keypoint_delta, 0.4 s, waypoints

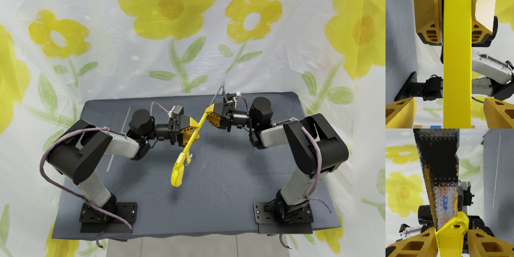R 40 689 455, -98 1 21, -1 100 -6, 25. L -8 690 384, 100 0 0, 0 -100 8, 59. Camera 872, -2 87 50, 100 2 0

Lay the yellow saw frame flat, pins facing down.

R500500500500525499500475501 L501497502499494499501503500
